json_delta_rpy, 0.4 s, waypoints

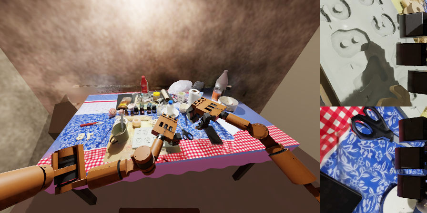R 594 -237 136, -13 -3 -99, -97 20 12, 43, tips -133 -54 130, -144 -102 127, -120 -130 127, -97 -155 115. L 560 -54 48, -1 18 -98, 89 45 7, 46, tips -132 58 130, -151 121 124, -115 138 127, -90 162 116. Base. Camera 82 -1 637, 82 0 -57, 0 -100 1

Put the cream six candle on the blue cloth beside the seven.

{"right": {"rotation": {"roll": 0.0, "pitch": 0.0, "yaw": -0.1}, "grip": 0.36, "thumb": {"thumb_x": -0.2, "thumb_y": -0.5, "thumb_z": -0.5}, "index": {"index_x": -0.3, "index_y": -0.1, "index_z": -0.5}, "middle": {"middle_x": -0.1, "middle_y": -0.1, "middle_z": 0.3}, "ring": {"ring_x": 0.8, "ring_y": 0.8, "ring_z": -0.2}}, "left": {"position": {"x": -0.2, "y": -1.1, "z": 15.6}, "rotation": {"roll": -0.1, "pitch": -0.1, "yaw": 0.0}, "grip": 0.37, "thumb": {"thumb_x": 0.1, "thumb_y": -0.5, "thumb_z": 0.4}, "index": {"index_x": -0.1, "index_y": 0.1, "index_z": 0.0}, "middle": {"middle_x": -0.2, "middle_y": 0.2, "middle_z": 0.0}, "ring": {"ring_x": -0.2, "ring_y": 0.2, "ring_z": 0.0}}}
